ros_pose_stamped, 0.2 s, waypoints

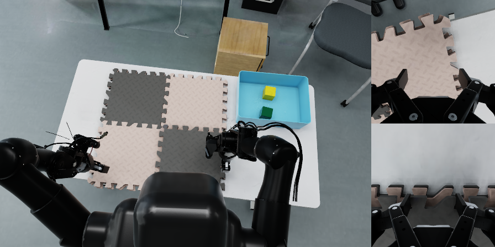R 338 -171 42, 0 -3 -100, -100 -4 0, 72. L 238 351 122, 17 -4 -98, 25 97 0, 85. Camera 31 -15 1219, 36 2 -93, 11 -99 2
right_pose: {position: {x: 0.3379, y: -0.1710, z: 0.0424}, orientation: {x: 0.719, y: -0.695, z: 0.013, w: 0.011}}
right_gripper: {position: 0.0724}
left_pose: {position: {x: 0.2381, y: 0.3511, z: 0.1223}, orientation: {x: 0.128, y: 0.988, z: -0.011, w: 0.087}}
left_gripper: {position: 0.0846}

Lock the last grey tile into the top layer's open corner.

right_pose: {position: {x: 0.3372, y: -0.1712, z: 0.0414}, orientation: {x: 0.719, y: -0.695, z: 0.013, w: 0.011}}
right_gripper: {position: 0.0659}
left_pose: {position: {x: 0.2382, y: 0.3509, z: 0.1225}, orientation: {x: 0.127, y: 0.988, z: -0.011, w: 0.087}}
left_gripper: {position: 0.0854}
